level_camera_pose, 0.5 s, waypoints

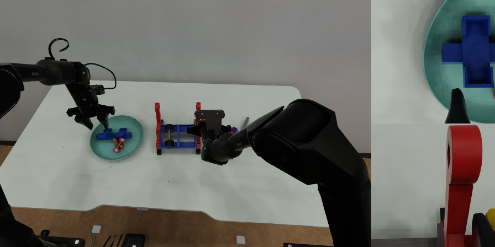R 74 571 417, -1 52 86, 100 -1 2, 16. L -304 562 390, 0 99 -10, 100 0 6, 47. Camera 658, 0 82 58, 100 0 0
R518643354499552586600499502016 L424640348500599490600500506047

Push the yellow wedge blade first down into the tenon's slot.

R519642354499558581600501500000
